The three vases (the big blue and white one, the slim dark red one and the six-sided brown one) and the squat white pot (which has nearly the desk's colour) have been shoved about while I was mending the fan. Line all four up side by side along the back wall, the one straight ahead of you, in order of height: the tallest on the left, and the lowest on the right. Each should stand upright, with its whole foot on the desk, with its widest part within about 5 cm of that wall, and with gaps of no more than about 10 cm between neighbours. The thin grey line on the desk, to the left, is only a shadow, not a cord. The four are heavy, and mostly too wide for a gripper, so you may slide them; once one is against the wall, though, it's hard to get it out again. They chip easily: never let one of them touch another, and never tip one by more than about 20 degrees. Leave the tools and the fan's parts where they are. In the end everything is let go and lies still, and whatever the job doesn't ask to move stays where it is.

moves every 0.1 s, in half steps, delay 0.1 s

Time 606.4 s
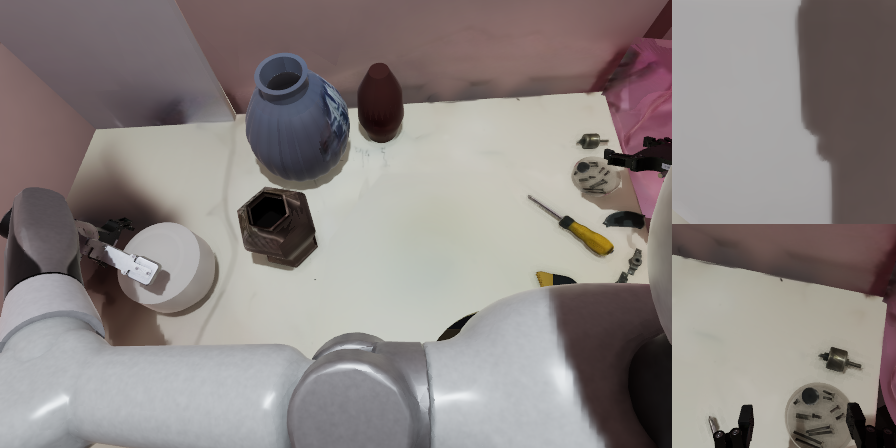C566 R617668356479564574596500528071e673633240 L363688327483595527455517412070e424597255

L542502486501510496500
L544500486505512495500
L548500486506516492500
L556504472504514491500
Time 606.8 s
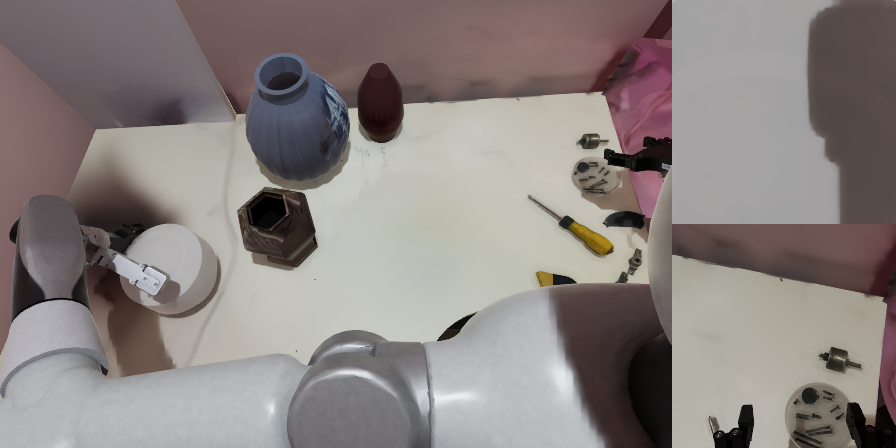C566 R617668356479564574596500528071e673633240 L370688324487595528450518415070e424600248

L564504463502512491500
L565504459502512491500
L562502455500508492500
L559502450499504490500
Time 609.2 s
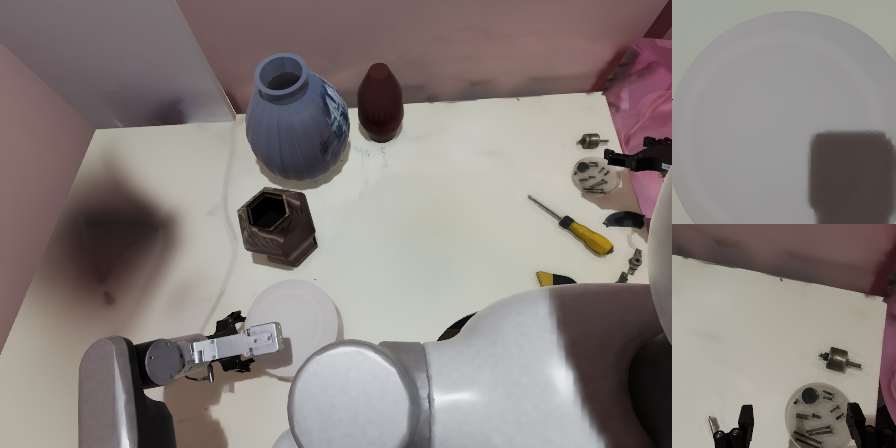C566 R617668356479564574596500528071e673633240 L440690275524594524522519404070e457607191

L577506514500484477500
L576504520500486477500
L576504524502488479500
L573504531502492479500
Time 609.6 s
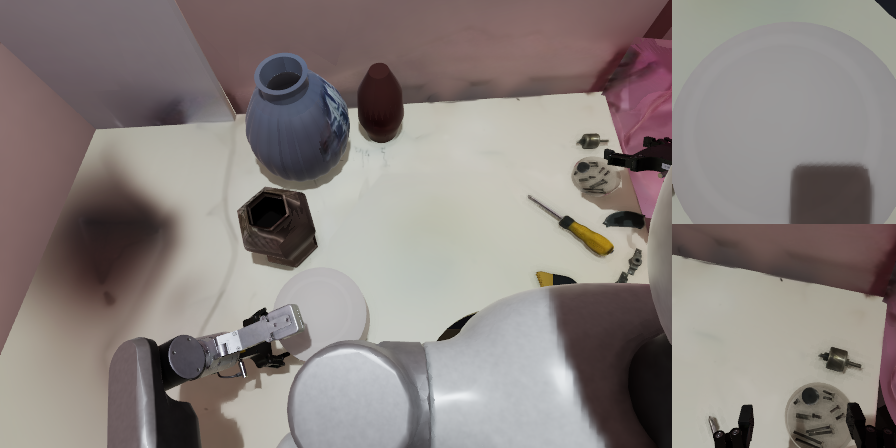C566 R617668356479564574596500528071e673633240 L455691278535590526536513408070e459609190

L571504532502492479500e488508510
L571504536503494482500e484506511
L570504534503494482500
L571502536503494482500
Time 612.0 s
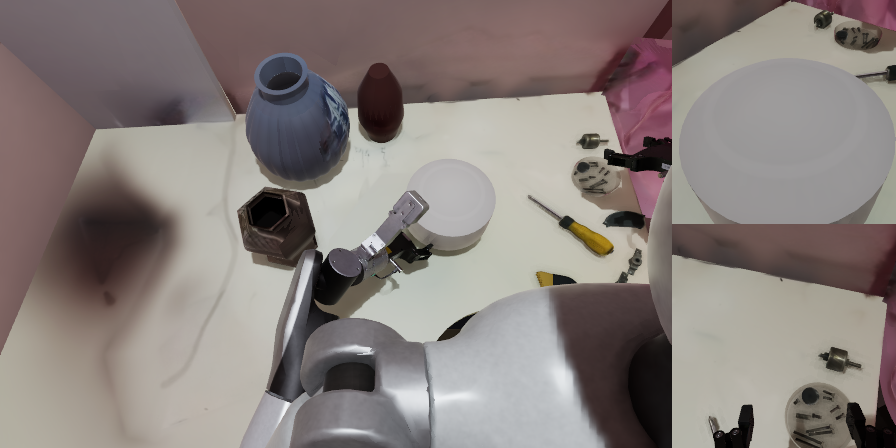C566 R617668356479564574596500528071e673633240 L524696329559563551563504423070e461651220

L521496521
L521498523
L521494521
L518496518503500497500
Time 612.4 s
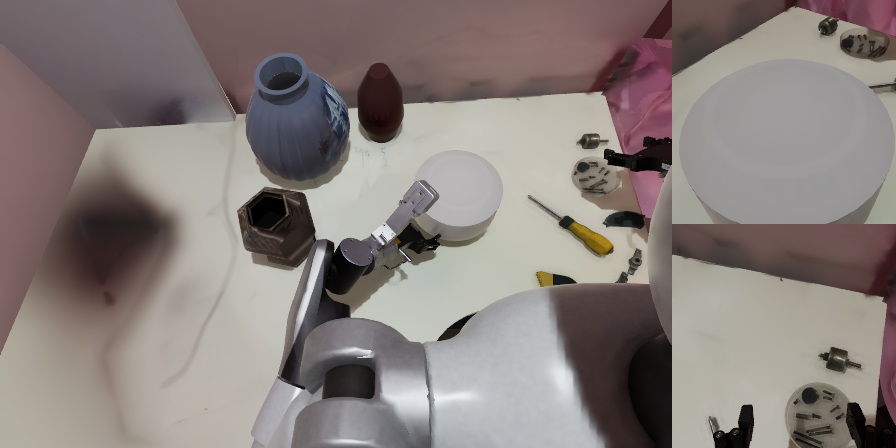C566 R617668356479564574596500528071e673633240 L528696334559562552564505423070e463655225

L515496515
L514498513
L512496511
L512496511
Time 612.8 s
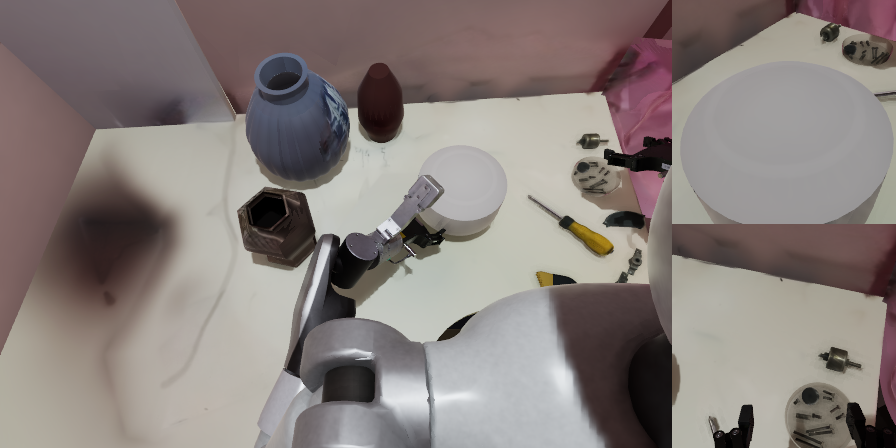C566 R617668356479564574596500528071e673633240 L530695336559561553564505423070e464656227

L512498511
L512498511
L509498510
L505496505
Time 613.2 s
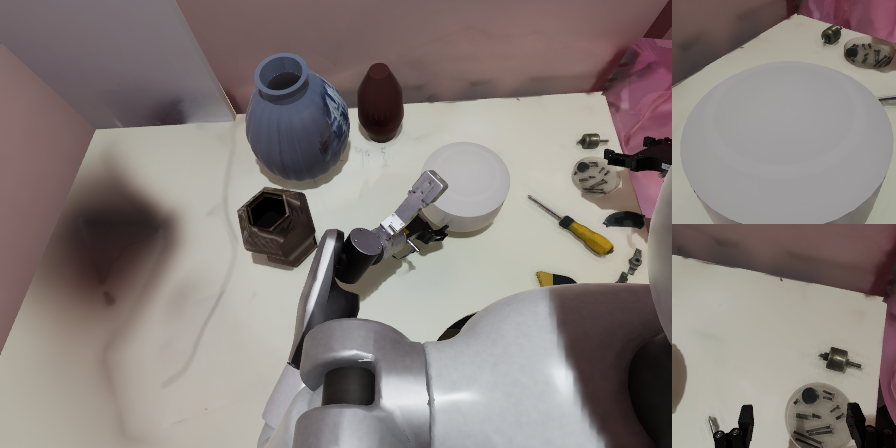C566 R617668356479564574596500528070e673633240 L532695338559561553564505423070e465658230

L502498501
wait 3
L518498520502500499500
L536498538504500499500
L545496550506500498500
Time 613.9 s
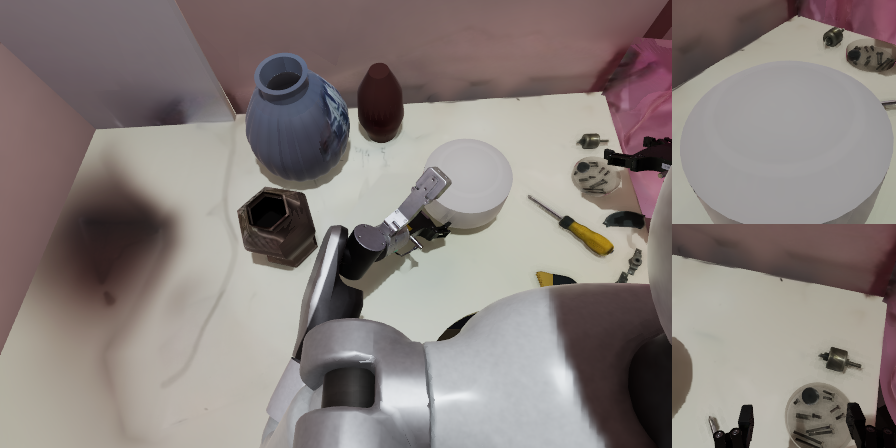C566 R617668356479564574596500528070e673633240 L534696341559561553564505423070e467659233

L546496551504502501500
L546496553
L547494555504504501500
L546496553506506500500
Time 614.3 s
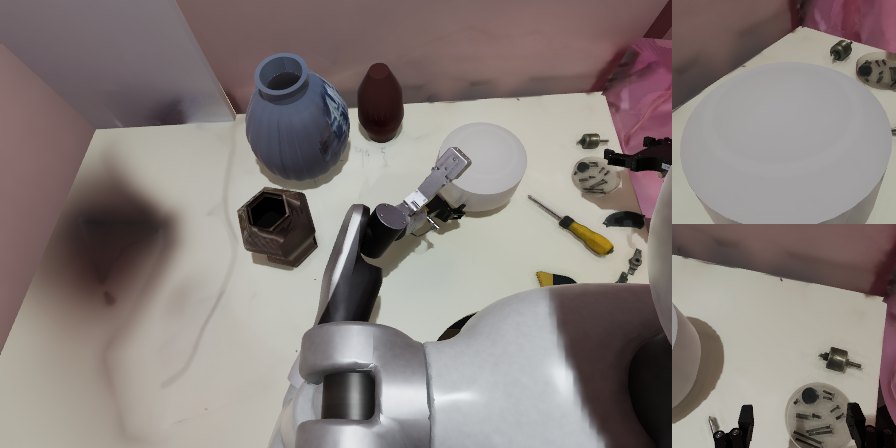C566 R617668356479564574596500528070e673633240 L543696351559560554563508423070e473664244

L546496553504506501500
L546496553505506503500
L548494553505508503500
L548494553505508503500
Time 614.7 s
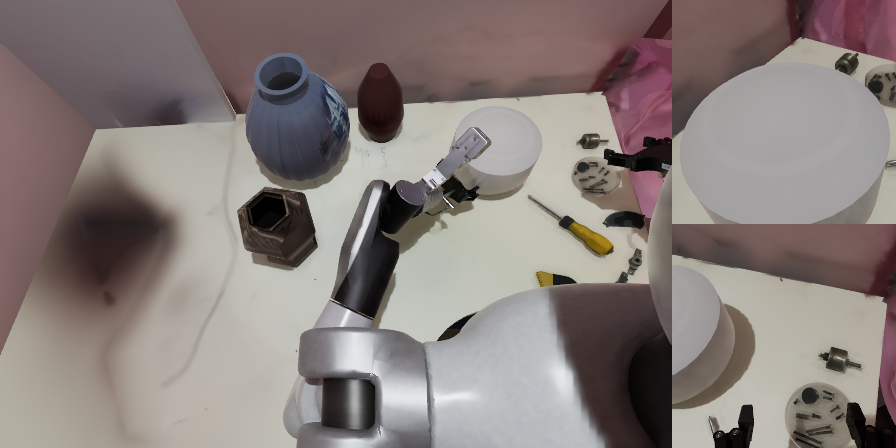C566 R617668356479564574596500528070e673633240 L552696362560559553560511420070e478665256

L548494553505510503500
L548496551505512503500
L545496550505512503500
L542496546503512503500
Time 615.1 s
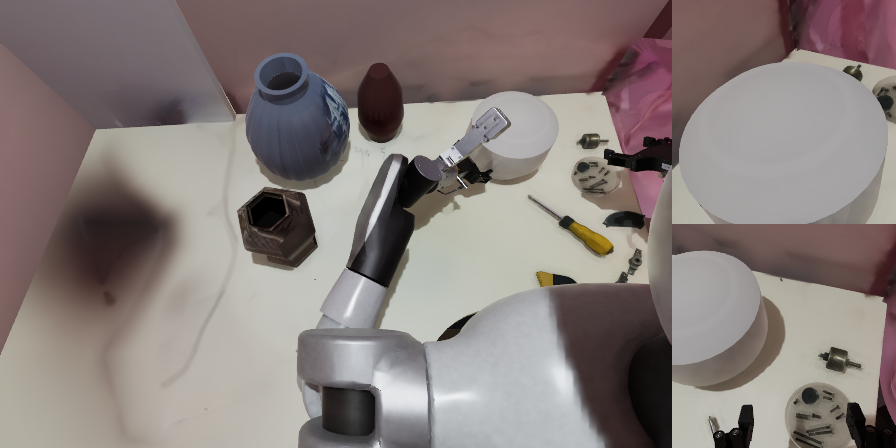C566 R617668356479564574596500528070e673633240 L561696372562559551553515417070e484664269

L541496542503512503500
L538494539505512503500
L537496535505514503500e510476557
L522496521502508501500e500482537
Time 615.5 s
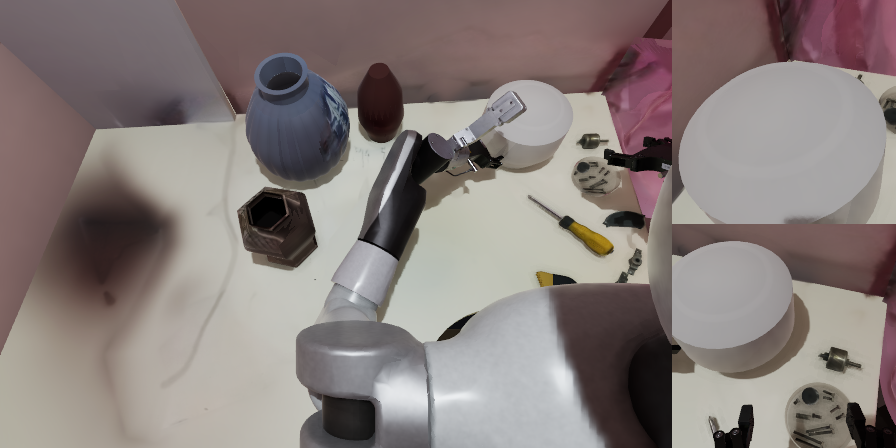C566 R617668356479564574596500528070e673633240 L569696381565560547546518413070e488661280

L516496518503506503500
L516502520501508504500
L518498518502508501500
L516496514502506501500
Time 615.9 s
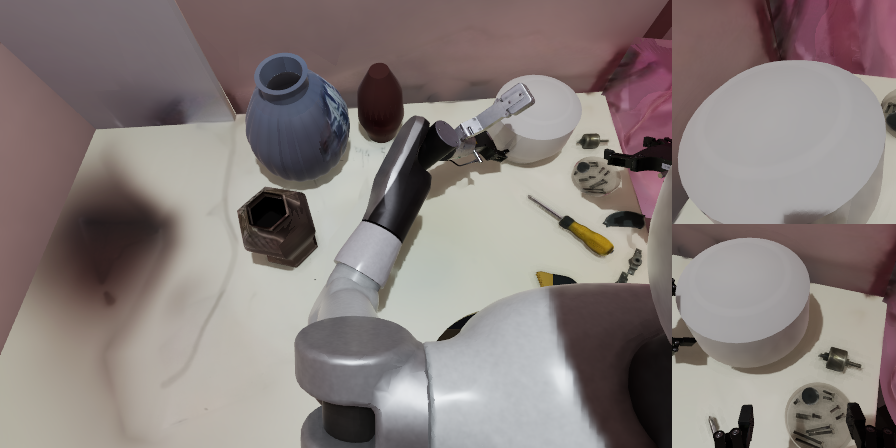C566 R617668356479564574596500528070e673633240 L573695385567560544541520411070e489658287

L516498512501506502500
L516496512502506499500
L512498507
L510500507500504500500e495486520
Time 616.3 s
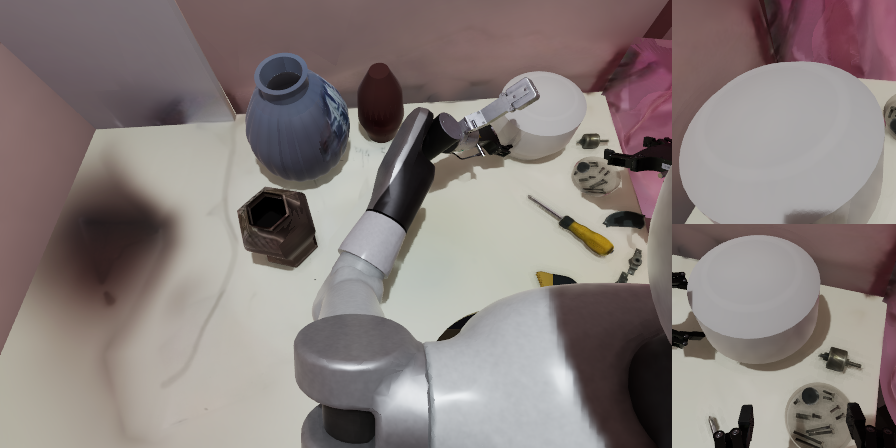C566 R617668356479564574596500528070e673633240 L575695387568560543538522410070e491656291

L513498509501506502500e496482524
L509498510503506503500
L509498508
L507498502
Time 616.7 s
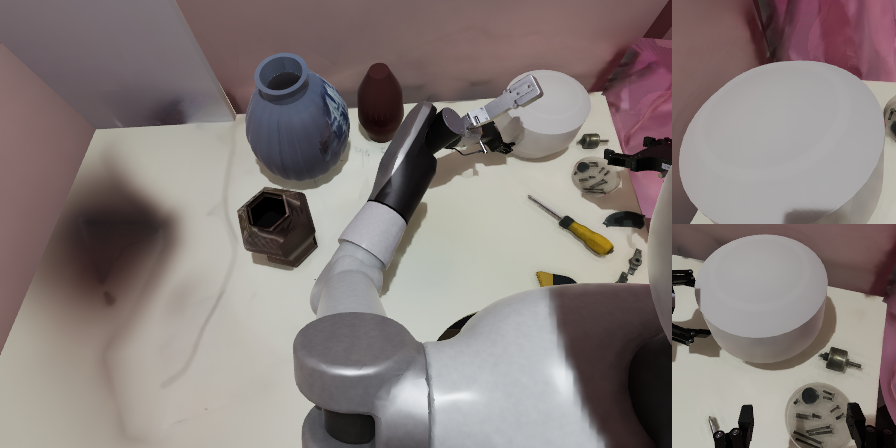C566 R617668356479564574596500528070e673633240 L577695389568560541535522409070e491653294

hold
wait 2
L478494490
L453488480502502501500
L433486477503498503500
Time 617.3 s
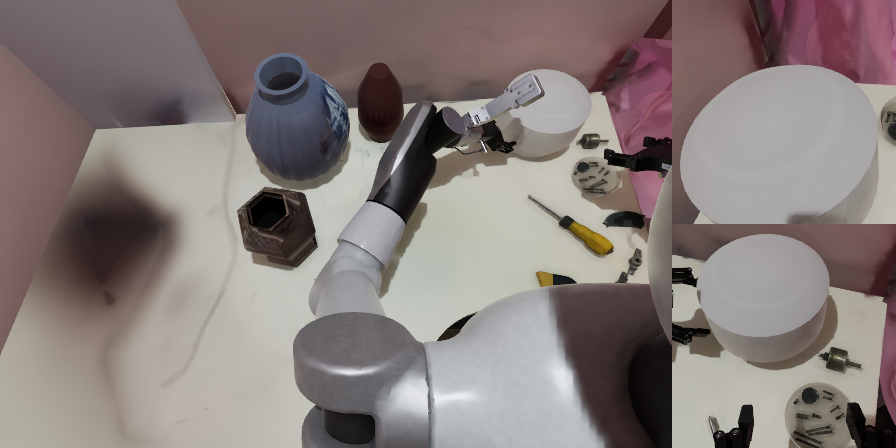C566 R617668356479564574596500528070e673633240 L576694388569560541533524409070e489653293

L431482476503496503500
L434478473503498503500
L430478474504498505500
L430478474505498505500
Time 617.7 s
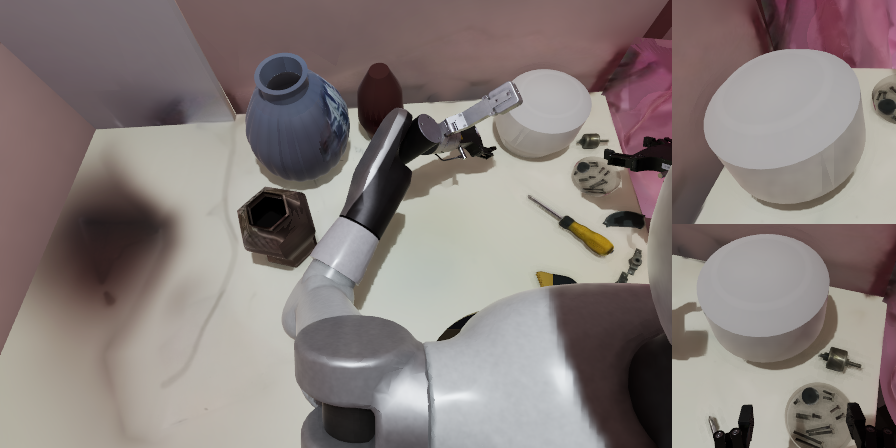C566 R617668356479564574596500528070e673633240 L563689383567560543534527410070e478655287

L432480473505496505500
L432482472504496505500
L434480471504498505500
L432482472504498505500
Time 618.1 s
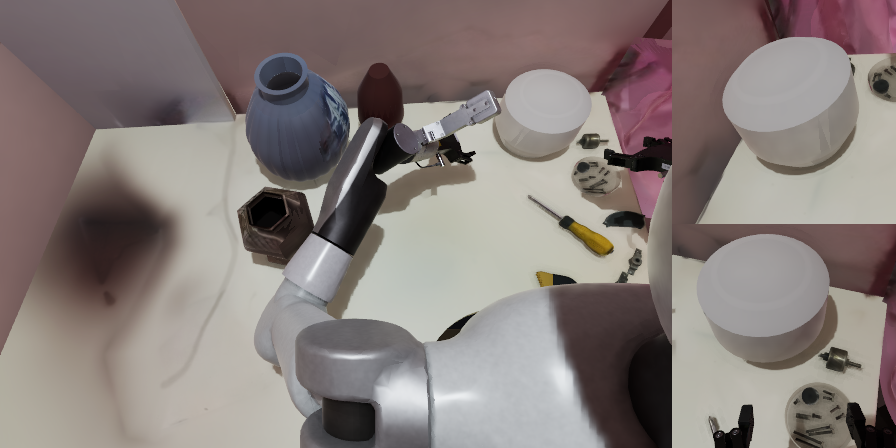C566 R617668356479564574596500528070e673633240 L550684378564560547535532412070e467655280

L432482472504496505500
L430480472504496505500
L430478474505498505500
L430480474505498505500
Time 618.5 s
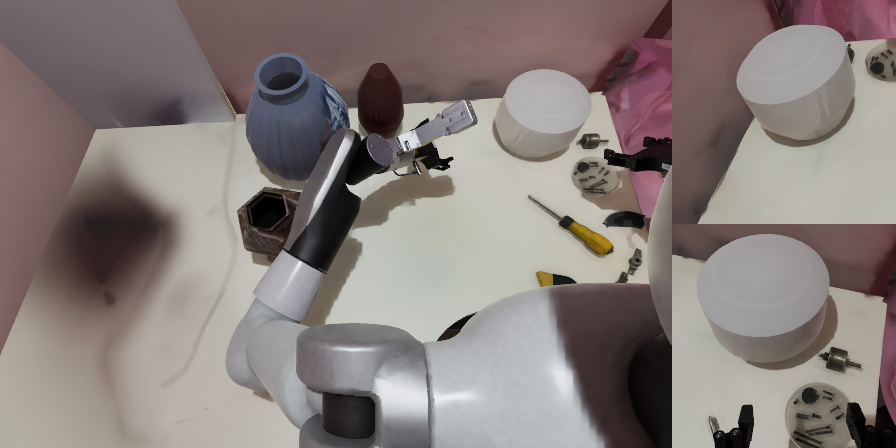C566 R617668356479564574596500528070e673633240 L537679372562561550535536414070e457652272

L432480473504496505500
L432478473504496507500
L435476475504498507500
L435474477504498505500
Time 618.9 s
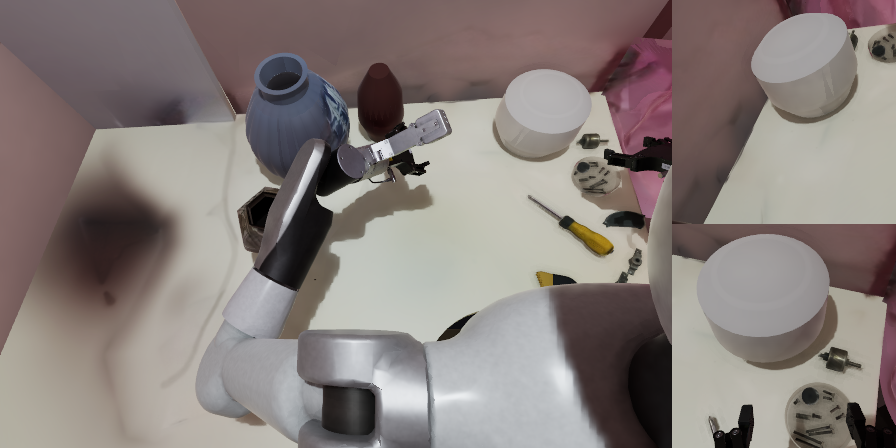C566 R617668356479564574596500528070e673633240 L524674367559561554536540416070e448648264

L434472479504496505500
L436472479504496507500
L436470479504498507500
L436468481502498506500
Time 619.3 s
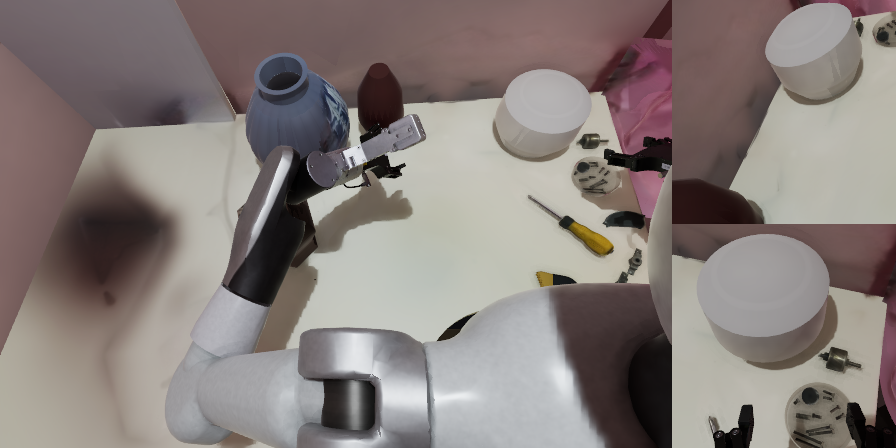C566 R617668356479564574596500528070e673633240 L511668363555561557536544418070e441642256

L435466483502498506500
L437466484504498505500
L438468486504498505500
L436468487502498506500
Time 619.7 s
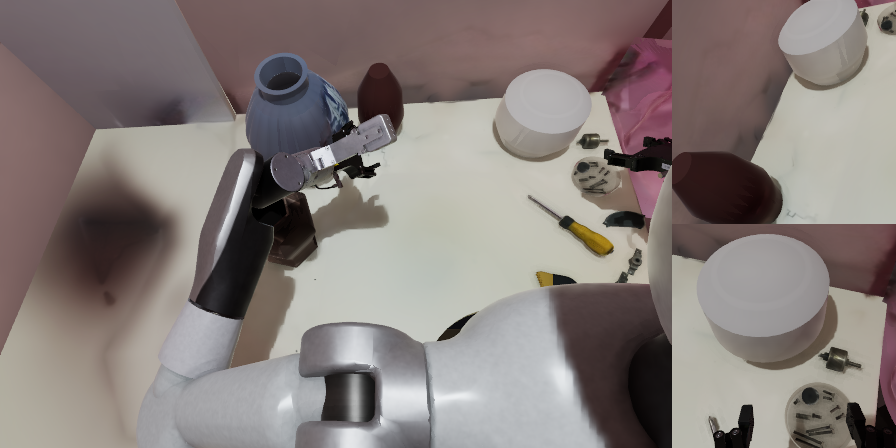C566 R617668356479564574596500528070e673633240 L498660360553561559536547419070e436636249

L435468489502498506500
L435470491504498505500
L431472492502496506500
L430476495501496504500e490480480
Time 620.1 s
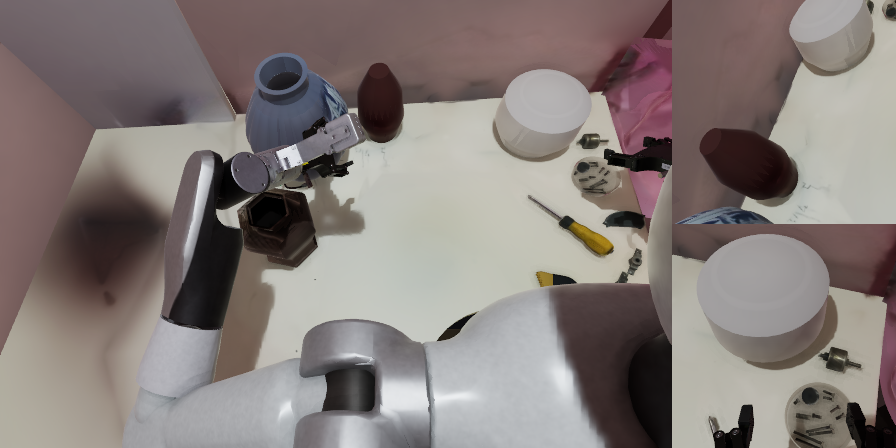C566 R617668356479564574596500528070e673633240 L486653358550562561535550421070e434632244

L431478497501498504500
L427486498500498506500
L426486502
L426492502501498504500
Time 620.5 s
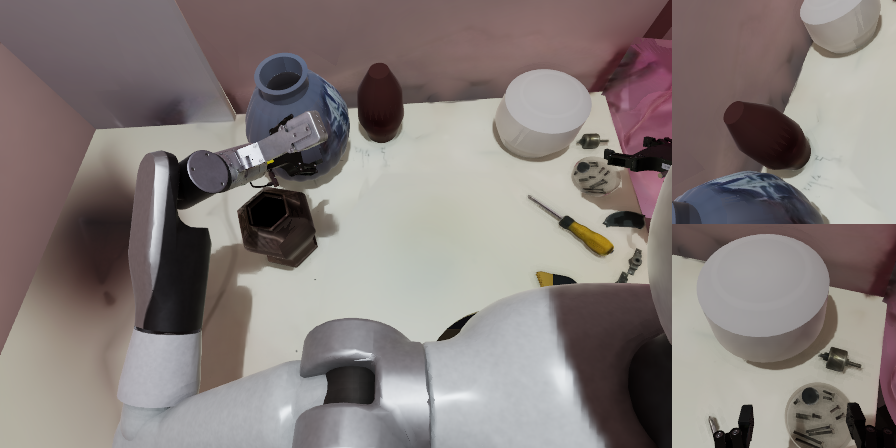C566 R617668356479564574596500528070e673633240 L472649358548562562534552422070e433629241

L426498504e487472491
L427506506499498504500e484464494
L423514507
L427518506
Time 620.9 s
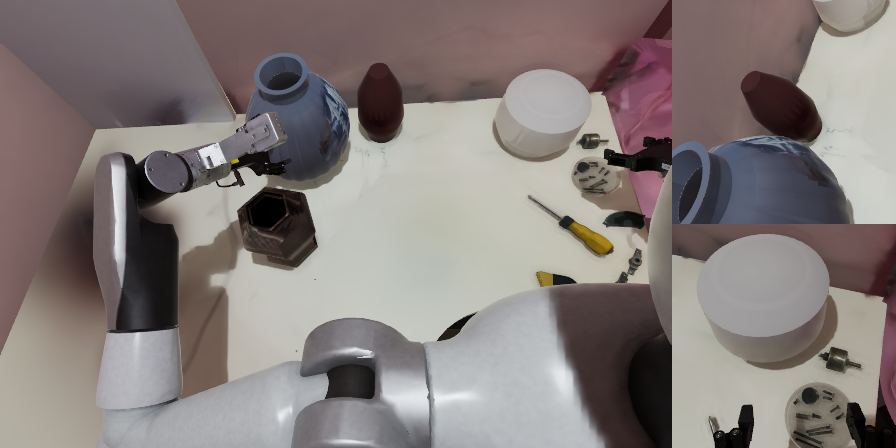C566 R617668356479564574596500528070e673633240 L457649359546563563534553422070e431625240

L429520508
L434522508499498502500e486466508
L434526508e482458511
L433536505
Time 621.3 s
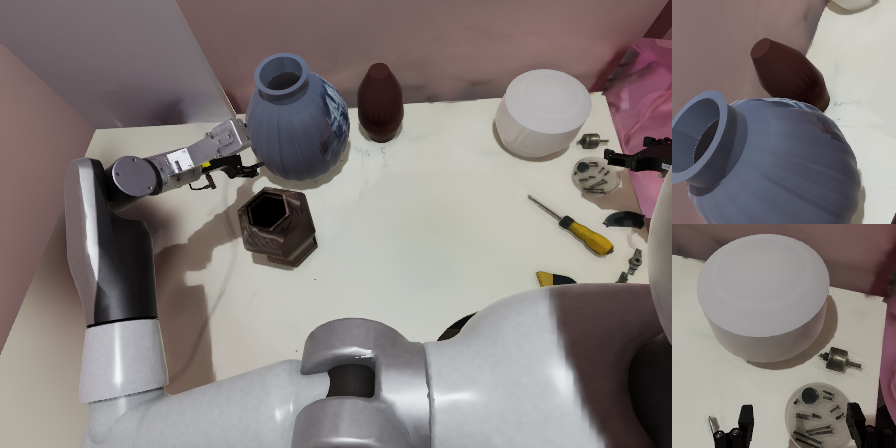C566 R617668356479564574596500528070e673633240 L443653361545563563534554423070e429621242

L435540504495500504500
L439538505
L439536505
L442544500496502501500
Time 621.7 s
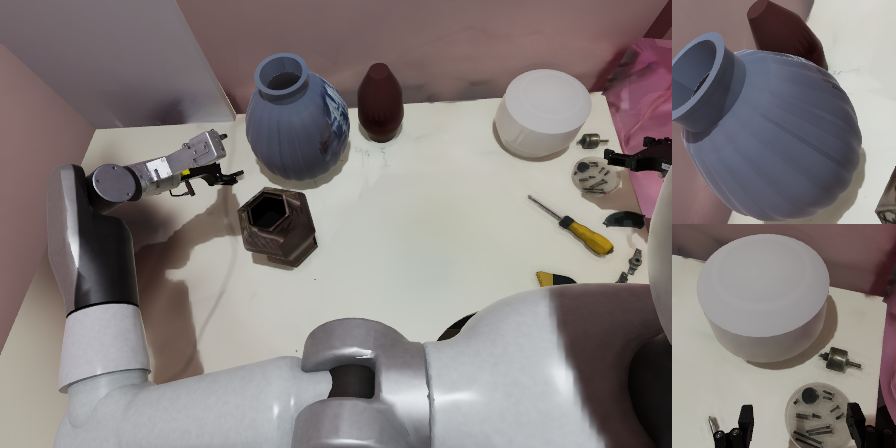C566 R617668356479564574596500528070e673633240 L430662361544565562532553422070e427615246

L444546499e489452541
L447546496495502504500e493468540
L449552488491502505500
L463548486494502502500
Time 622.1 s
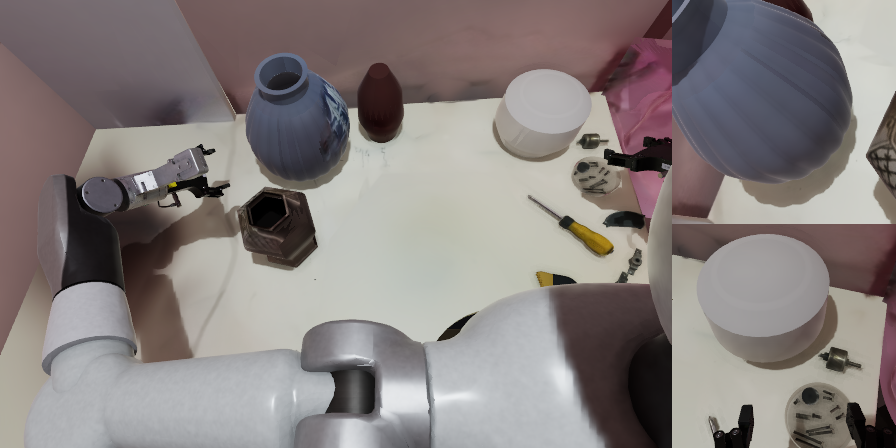C566 R617668356479564574596500528070e673633240 L421671360545567559531551420070e425610252

L475546486498502499500
L485546477495502497500
L492542473495502497500
L500538469494504500500
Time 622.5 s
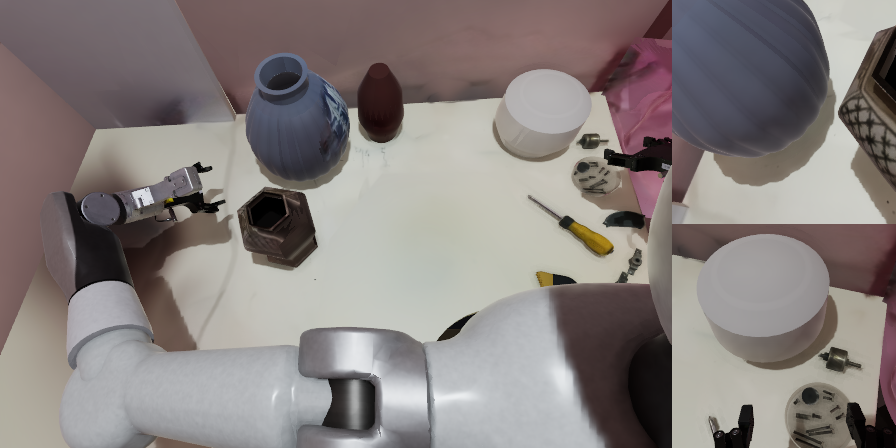C566 R617668356479564574596500528070e673633240 L415682356547569555529547417070e427617256

L505536467494504500500
L502524479e496488495
L505520482496500499500e495486497
L502516479494502502500
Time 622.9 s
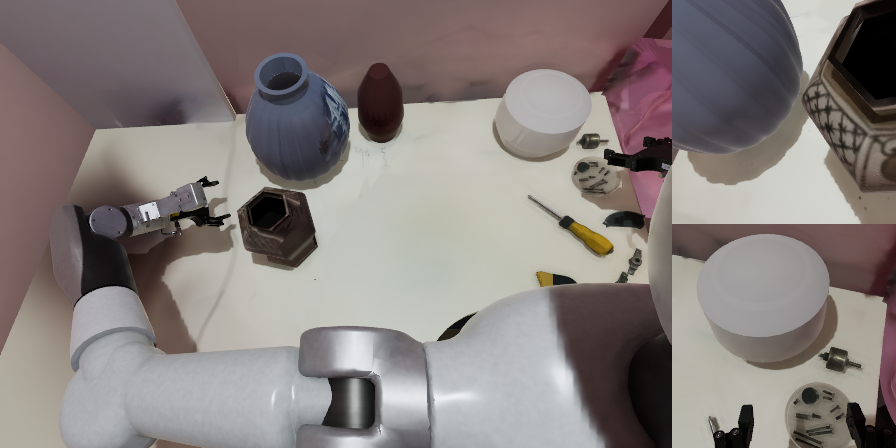C566 R617668356479564574596500528070e673633240 L416688351548570552527544415070e427617255

L505514480
L504510486
L504508486498502501500
L504508486
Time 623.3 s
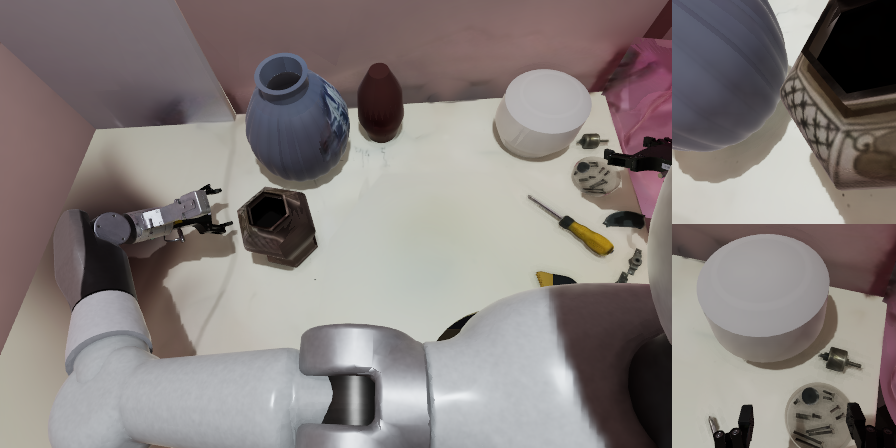C566 R617668356479564574596500528070e673633240 L417692347549572550527542413070e427616254

L502504493498502499500
L502504493
L504506493498500501500
L505508488
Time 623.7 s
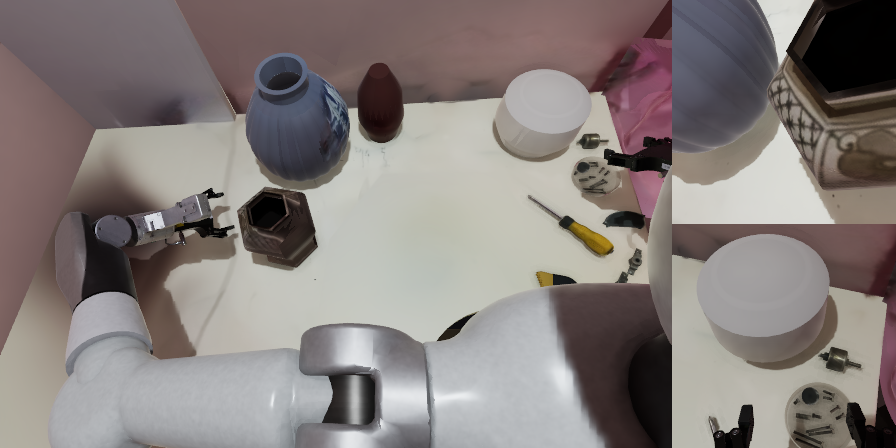C566 R617668356479564574596500528070e673633240 L418693345550572548526541413070e427616254

L502502493
hold
hold
L496496501
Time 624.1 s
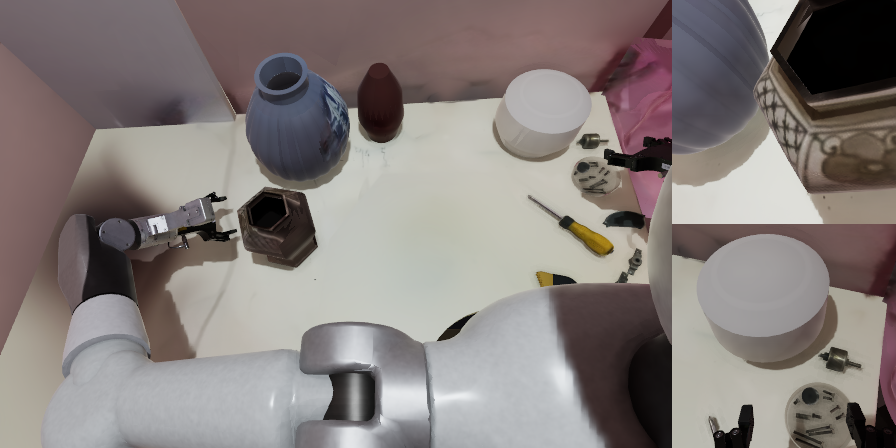C566 R617668356479564574596500528070e673633240 L419694344549573548525540412070e426615253

L496496501
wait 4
L512514482496504499500
L525530462491506498500
L536538450486510496500
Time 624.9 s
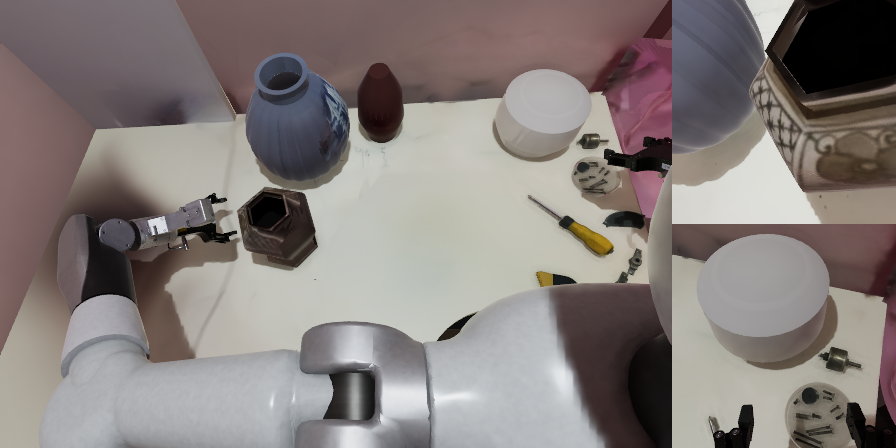C566 R617668356479564574596500528070e673633240 L420695342550573546525539411070e426614253

L539538447484512496500
L544536458480514495500
L547536462474518495500
L550516492486510496500
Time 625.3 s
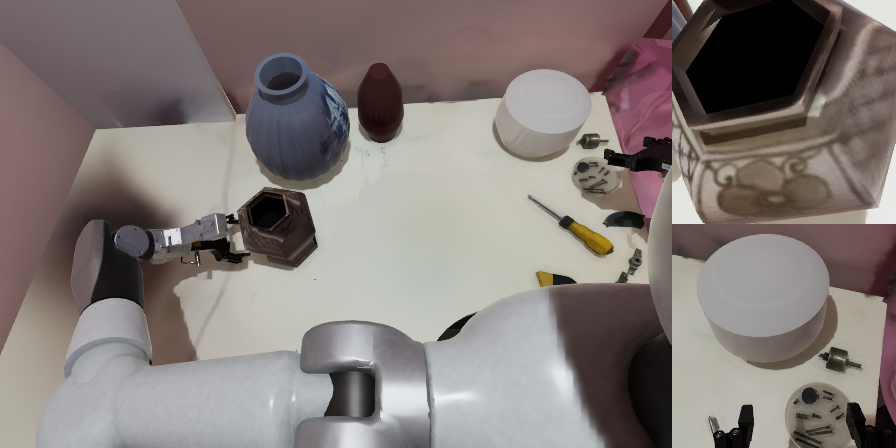C566 R617668356479564574596500528070e673633240 L428703332556578530516525404070e426615252

L553502510
L550500500498502494500e494480500
L543502492495502491500e497492505
L545502489494502485500
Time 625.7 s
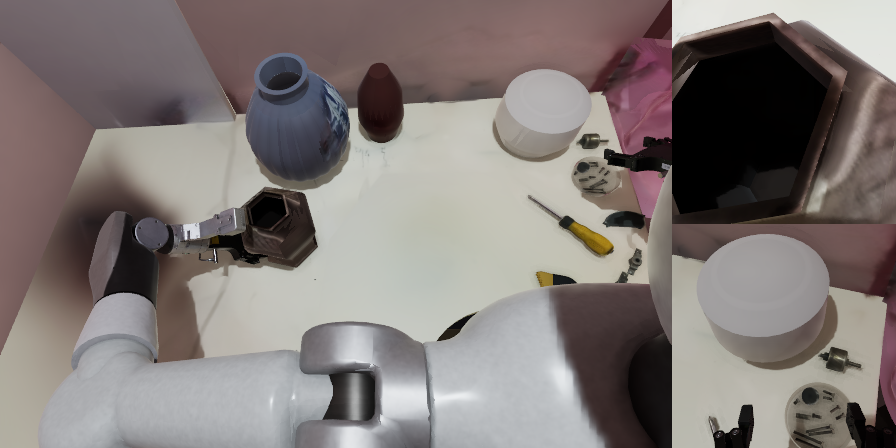C566 R617668356479564574596500528070e673633240 L437704332559577525515520403070e426615253

L556500490493502477500
L566502490495498474500
L572502490495496474500e502508499
L575502487493496477500e499500498
